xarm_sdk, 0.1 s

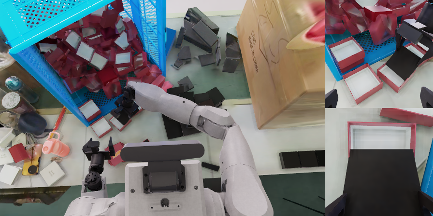R 509 196 75, -18 29 -94, 70 71 9, 74. L 330 287 205, 93 0 -38, 0 -100 1, 89. Camera 49 -2 1327, 35 0 -94, -4 -100 -1
right.set_servo_cartesian([509.5, 195.8, 75.2, 174.7, -19.2, 137.2])
right.set_gripper_position(696)
left.set_servo_cartesian([329.6, 287.2, 204.7, 179.0, -67.8, 1.0])
left.set_gripper_position(839)

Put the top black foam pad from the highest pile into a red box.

right.set_servo_cartesian([507.0, 207.7, 69.1, 178.7, -19.4, 135.8])
right.set_gripper_position(679)
left.set_servo_cartesian([329.4, 287.4, 202.1, 178.7, -67.7, 1.3])
